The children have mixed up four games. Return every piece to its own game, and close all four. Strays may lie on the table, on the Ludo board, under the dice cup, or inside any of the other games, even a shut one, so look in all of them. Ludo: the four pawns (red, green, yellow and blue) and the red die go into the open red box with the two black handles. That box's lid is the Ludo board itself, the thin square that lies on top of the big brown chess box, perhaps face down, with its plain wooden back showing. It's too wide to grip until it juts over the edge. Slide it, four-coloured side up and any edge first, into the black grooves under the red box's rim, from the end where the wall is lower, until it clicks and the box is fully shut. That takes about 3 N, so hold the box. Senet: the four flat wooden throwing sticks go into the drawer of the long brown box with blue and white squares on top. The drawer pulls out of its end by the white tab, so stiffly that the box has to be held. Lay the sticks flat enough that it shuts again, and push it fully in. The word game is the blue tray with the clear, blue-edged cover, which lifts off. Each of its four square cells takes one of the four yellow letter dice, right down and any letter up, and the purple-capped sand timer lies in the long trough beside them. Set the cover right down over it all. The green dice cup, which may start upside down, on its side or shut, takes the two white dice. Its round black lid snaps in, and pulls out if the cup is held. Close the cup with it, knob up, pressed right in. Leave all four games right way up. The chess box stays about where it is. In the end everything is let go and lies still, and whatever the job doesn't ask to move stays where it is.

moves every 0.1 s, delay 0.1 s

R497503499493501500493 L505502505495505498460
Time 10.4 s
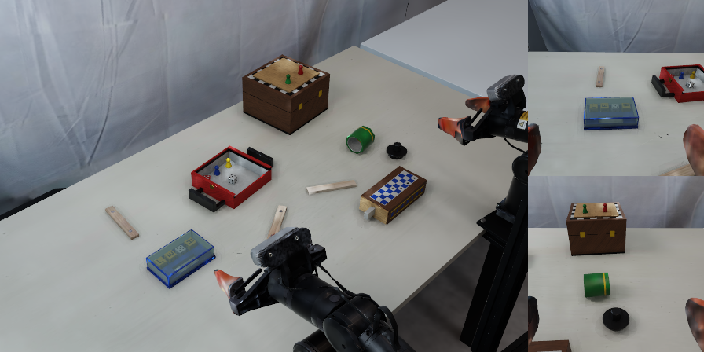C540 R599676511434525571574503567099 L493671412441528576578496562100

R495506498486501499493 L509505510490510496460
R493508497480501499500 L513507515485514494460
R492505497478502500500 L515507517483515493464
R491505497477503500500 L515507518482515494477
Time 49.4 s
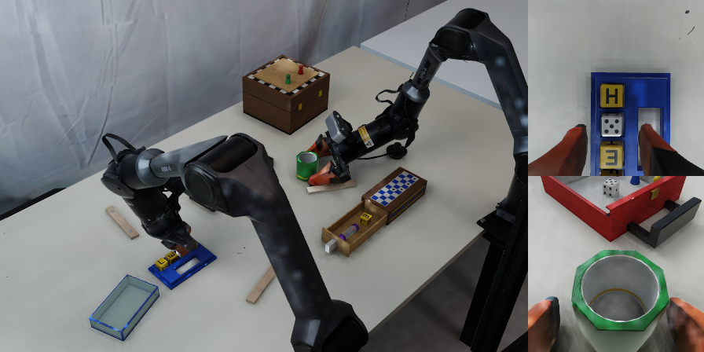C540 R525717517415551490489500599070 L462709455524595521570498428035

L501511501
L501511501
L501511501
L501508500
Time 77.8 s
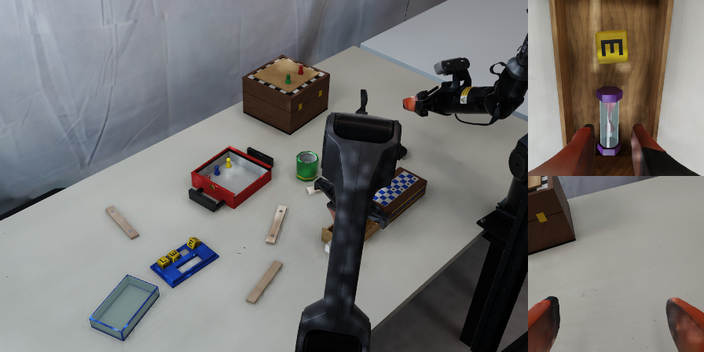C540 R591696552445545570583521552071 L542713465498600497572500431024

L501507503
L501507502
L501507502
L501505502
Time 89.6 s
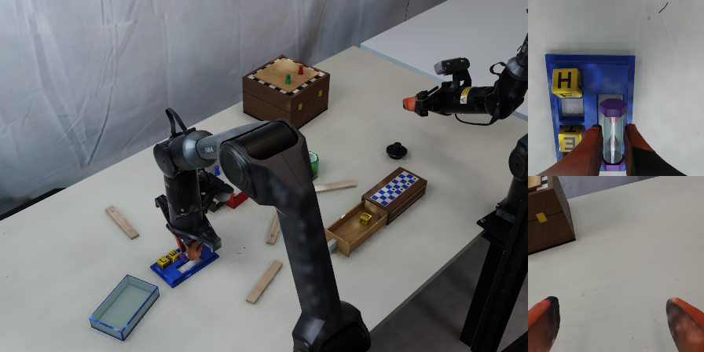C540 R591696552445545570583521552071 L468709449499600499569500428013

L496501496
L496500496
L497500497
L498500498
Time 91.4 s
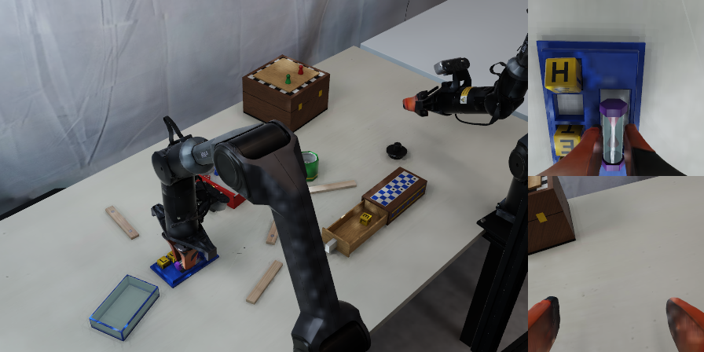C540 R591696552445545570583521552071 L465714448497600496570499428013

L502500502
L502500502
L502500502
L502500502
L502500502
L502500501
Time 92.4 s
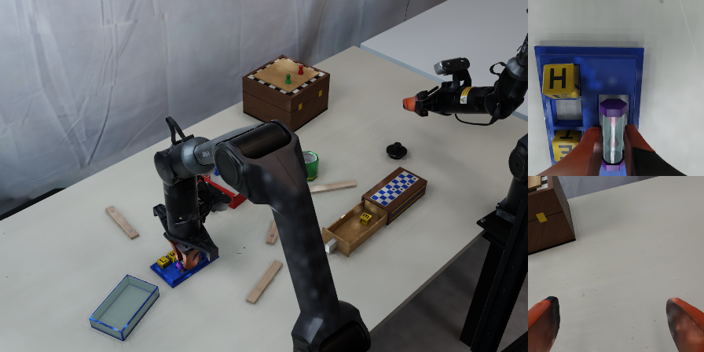C540 R591696552445545570583521552071 L466714448497600496569499428014

L499499500500500500507
hold
hold
hold
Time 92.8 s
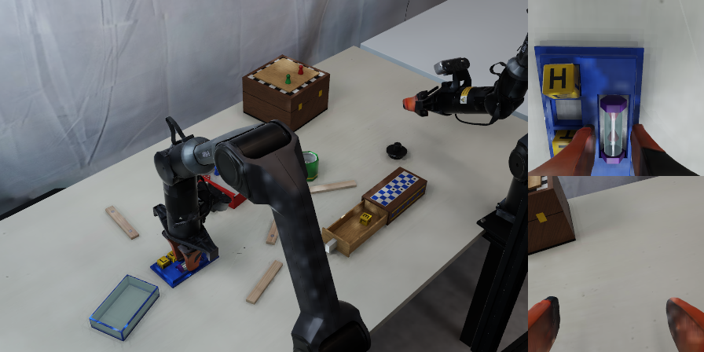C540 R591696552445545570583521552071 L466714448497600496569499428023

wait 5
L500490500
L500480500
L502471503499499501500
L503465506498499502500
L505470514498498504507
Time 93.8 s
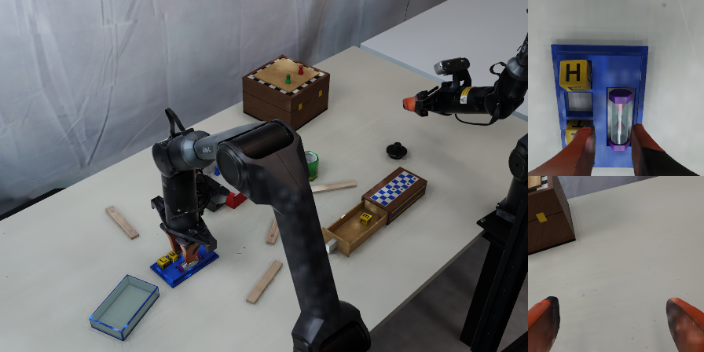C540 R591696552445545570583521552071 L465709449496600496570500428023

L506478517497498505507
L507485517497498506500
L506490514497498505500
L505496509497498503500
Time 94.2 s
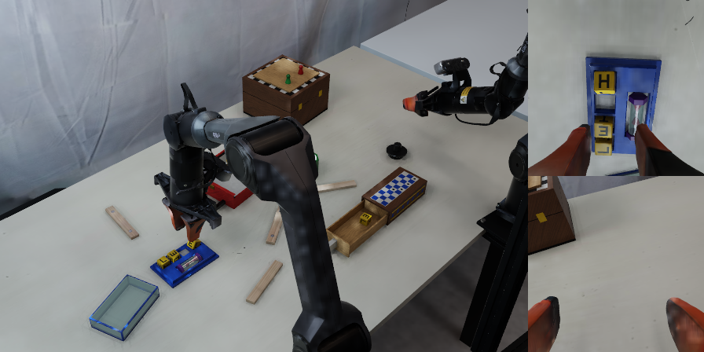C540 R591696552445545570583521552071 L466702456490599495571504430029

L504498506497498502500
L504499505497498502500
L504498505497498502500
L504498506497498503500
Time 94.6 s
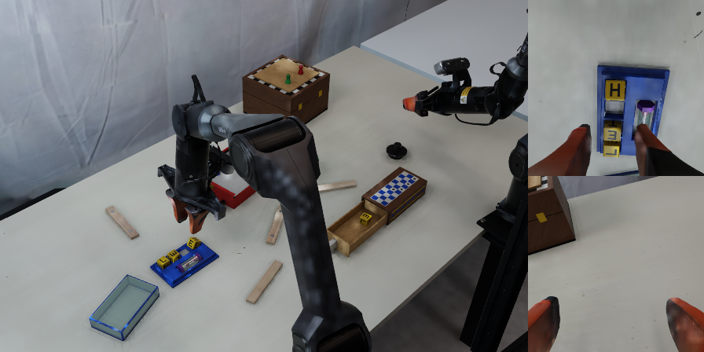C540 R591696552445545570583521552071 L467701459486599494572506431029

L504498506498498503500
L503498504498499502500
L503499501
L502500499
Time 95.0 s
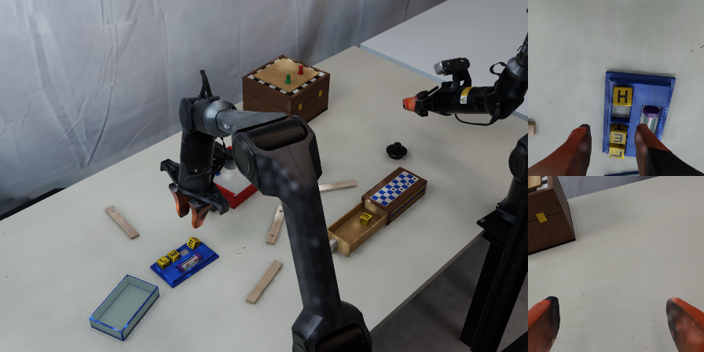C540 R591696552445545570583521552071 L467700462483598493573508432029

L502501498
L502501498
L502501498
L502501498
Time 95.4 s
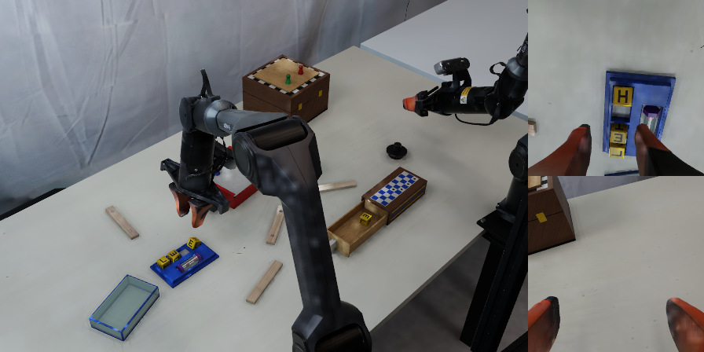C540 R591696552445545570583521552071 L467700462483598492573507432029

hold
hold
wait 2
L500509498497501498500
L500518497495502497500
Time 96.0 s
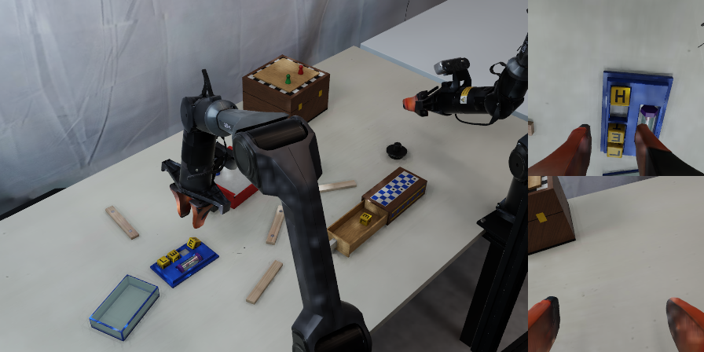C540 R591696552445545570583521552071 L468700461483598491573506432029

L499516497496502497500
L498516497497501498500
L497514498
L497515498499501499500
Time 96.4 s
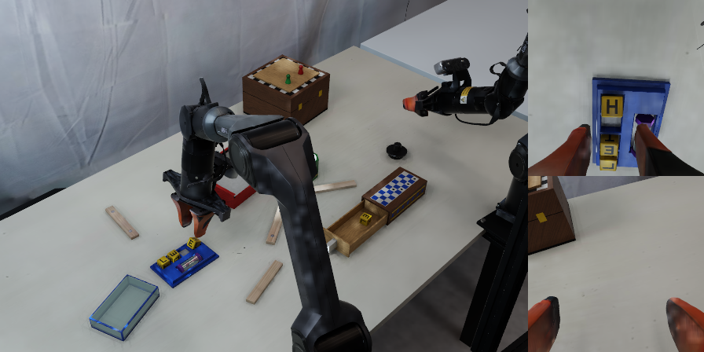C540 R591696552445545570583521552071 L468706460486598486573501431029

L496514499
L496513499
L496511499
L496511499
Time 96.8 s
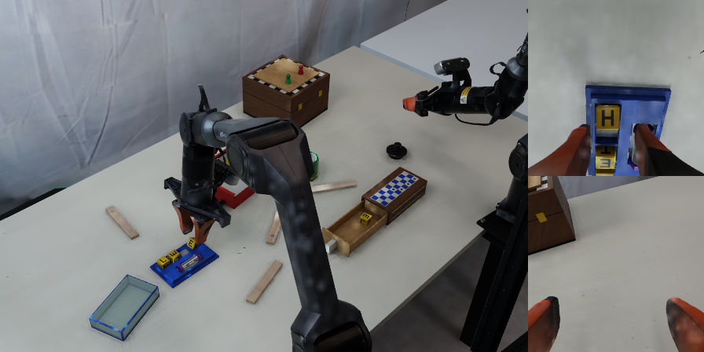C540 R591696552445545570583521552071 L468710460487598484572499431029

L496511499
L496511499
L496508498
L496505499
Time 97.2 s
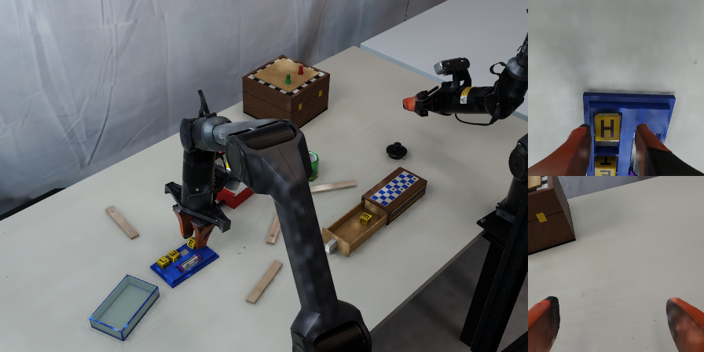C540 R591696552445545570583521552071 L468712460487598484572498430029

L496503499
L496502499
L496502499
L496502499
L497502499
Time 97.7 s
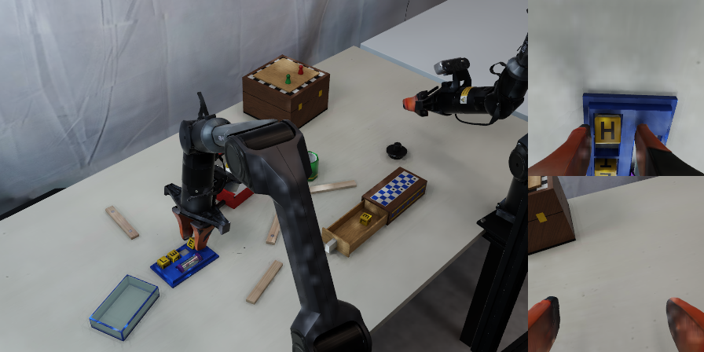C540 R591696552445545570583521552071 L468713460487598485572499431029

hold
hold
hold
hold
